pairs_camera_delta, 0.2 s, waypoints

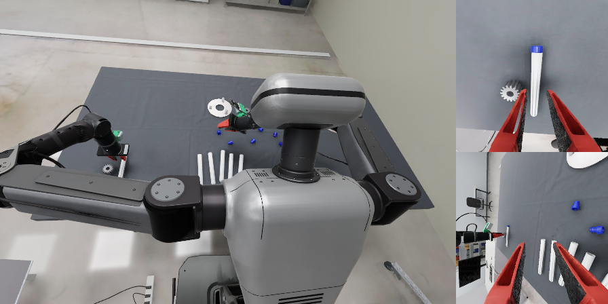R -17 -103 848, -78 6 63, 62 24 74, 43. L -459 32 838, -14 50 86, 99 -1 16, 30. Camera 850, 13 -51 -85

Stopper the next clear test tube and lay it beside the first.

R: position x=+0 y=-2 z=+10 rotation rx=+3.2 ry=+1.6 rz=-2.7 grip=+1 | L: position x=+0 y=+0 z=-1 grip=+1
